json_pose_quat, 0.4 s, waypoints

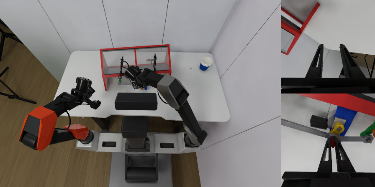R 315 -9 88, 48 4 -88, 34 -93 14, 7. L 235 302 127, 62 1 -78, -57 69 -44, 33. Camera -194 -37 892, 48 3 -87, 4 -100 -2
{"right": {"position": [0.315, -0.009, 0.088], "rotation": [0.028, 0.951, 0.184, 0.247], "gripper": 0.007}, "left": {"position": [0.235, 0.302, 0.127], "rotation": [0.307, -0.371, 0.868, -0.124], "gripper": 0.033}}

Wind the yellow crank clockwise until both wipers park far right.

{"right": {"position": [0.324, 0.002, 0.094], "rotation": [0.021, 0.950, 0.181, 0.255], "gripper": 0.000}, "left": {"rotation": [0.306, -0.371, 0.868, -0.123], "gripper": 0.032}}
